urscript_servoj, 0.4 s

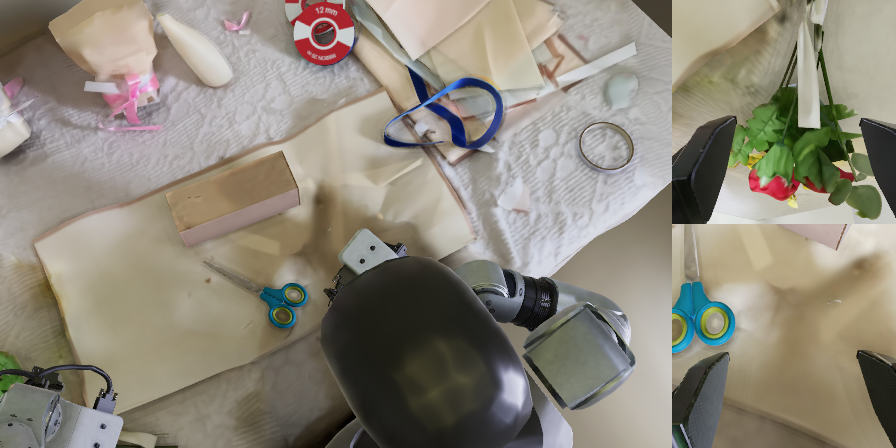R joints -20 -30 31 -39 60 55 -45, 240 -49 56, 69 29 -66, 38 -92 0, 71. L joints -98 101 -108 10 24 -32 -45, 246 366 91, 20 23 -95, -74 68 1, 71. Camera -2 105 961, 32 -18 -93, -49 -87 0
servoj([-0.3447, -0.5263, 0.5441, -0.6866, 1.0544, 0.9576, -0.7896]) # right
rq_move(34) # right
servoj([-1.7038, 1.7556, -1.8882, 0.1712, 0.4172, -0.5506, -0.7875]) # left
rq_move(33) # left

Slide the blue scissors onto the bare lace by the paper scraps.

servoj([-0.4972, -0.4139, 0.6792, -0.5860, 1.0738, 1.0001, -0.8366]) # right
rq_move(16) # right
rq_move(32) # left
